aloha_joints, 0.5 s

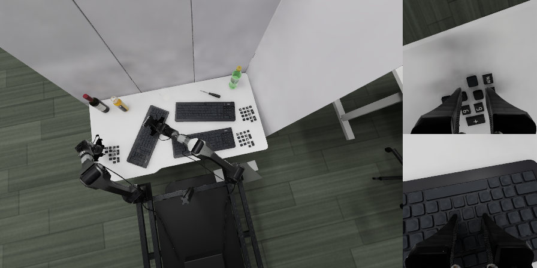R joints 49 150 -122 -4 32 4, 427 166 25, 41 45 -79, 74 -67 1, 30. L joints 33 113 -71 0 49 -40, 305 517 46, 2 3 -100, 97 -25 1, 31. Camera 49 -102 1230, 20 -4 -98, -19 -98 0
[0.569, 1.964, -1.240, 0.002, 0.864, -0.699, 0.32, 0.855, 2.618, -2.129, -0.078, 0.565, 0.075, 0.31]

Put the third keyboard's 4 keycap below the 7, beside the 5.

[0.501, 1.824, -1.083, 0.004, 0.820, 0.029, 0.32, 0.861, 2.637, -2.128, -0.077, 0.567, 0.078, 0.32]
